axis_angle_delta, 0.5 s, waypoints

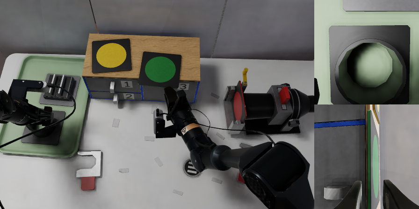R 417 -25 158, 89 43 -16, 17 0 98, 19. L 358 373 96, 30 -2 -95, -5 -100 1, 99. Camera -17 -7 956, 44 1 -90, 3 -100 0

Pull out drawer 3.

right position: 3.3 1.9 -0.3; rotation: 0.61 0.23 0.76 0.6; gripper: 2.0
left position: 0.0 0.0 0.0; gripper: 10.0
